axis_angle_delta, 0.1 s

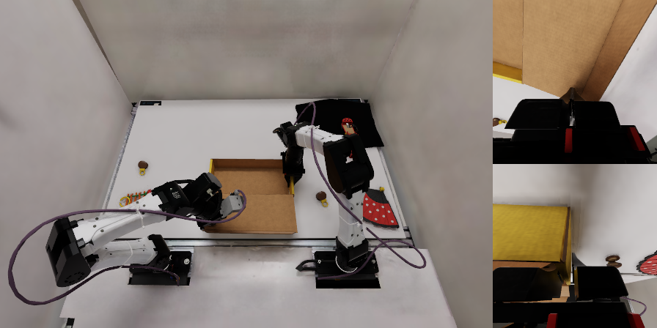R 298 -150 26, -7 2 -100, -1 -100 -2, 8. L 113 125 109, 15 -43 -89, -96 -28 -3, 0. Camera -209 2 946, 54 2 -84, 1 -100 -2

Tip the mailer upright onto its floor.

right position: -0.4 0.0 -0.1; rotation: -0.10 0.99 0.00 1.0; gripper: 2.4
left position: 1.8 1.8 2.7; rotation: -0.65 -0.51 0.56 11.5
